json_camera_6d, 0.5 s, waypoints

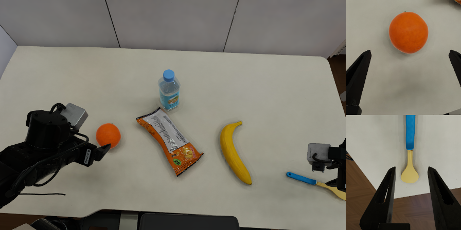R 393 150 553, -1 43 90, 34 -85 40, 40. L -210 62 570, 23 -17 96, 92 36 -16, 96. Camera 665, 0 -43 -90
{"right": {"position": [0.393, 0.150, 0.553], "rotation": [-0.940, -0.310, 0.141, 0.340, -0.849, 0.405], "gripper": 0.040}, "left": {"position": [-0.210, 0.062, 0.570], "rotation": [0.317, -0.917, -0.240, 0.919, 0.360, -0.159], "gripper": 0.096}}

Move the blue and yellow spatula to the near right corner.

{"right": {"position": [0.392, 0.150, 0.551], "rotation": [-0.941, -0.308, 0.139, 0.338, -0.851, 0.401], "gripper": 0.040}, "left": {"position": [-0.210, 0.063, 0.570], "rotation": [0.318, -0.917, -0.240, 0.919, 0.360, -0.160], "gripper": 0.097}}
